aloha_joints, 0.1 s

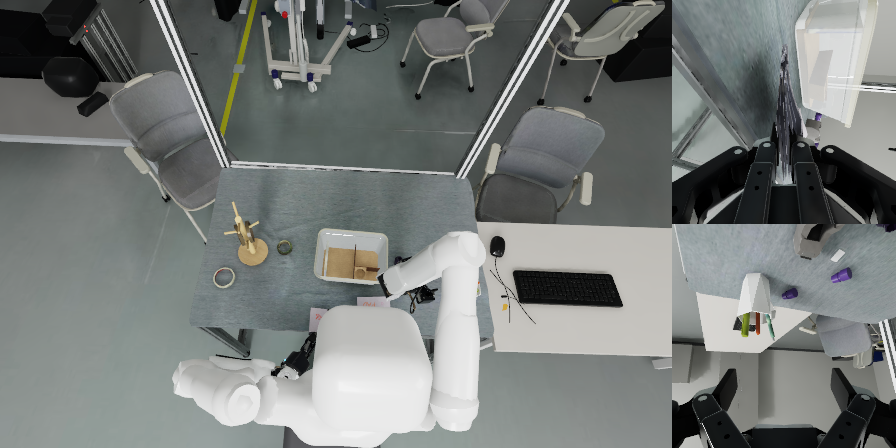R joints -113 -6 151 -114 17 -4 78, 361 -293 242, 32 -75 -57, 93 37 4, 88. L joints -11 35 -94 -106 24 -13 54, 220 67 52, 80 -49 -35, 29 -19 94, 11. Camera -19 35 1291, 48 -2 -88, 0 -100 2
[-0.199, 0.606, -1.646, -1.858, 0.421, -0.226, 0.951, 0.12, -1.964, -0.099, 2.635, -1.997, 0.303, -0.071, 1.360, 0.99]

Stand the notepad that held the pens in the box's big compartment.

[-0.217, 0.647, -1.641, -1.986, 0.426, -0.152, 0.978, 0.00, -1.964, -0.099, 2.635, -1.997, 0.303, -0.071, 1.360, 1.00]
